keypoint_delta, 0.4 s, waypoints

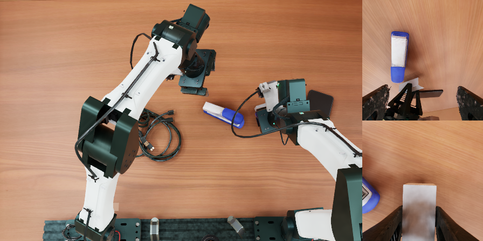R 227 851 302, -13 90 41, 95 0 30, 31. L 56 762 369, 43 90 0, 26 -12 96, 70. Camera 888, -2 95 32, 100 2 0

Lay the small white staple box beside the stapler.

R499514495505504491496505489 L500500500501499504499500496
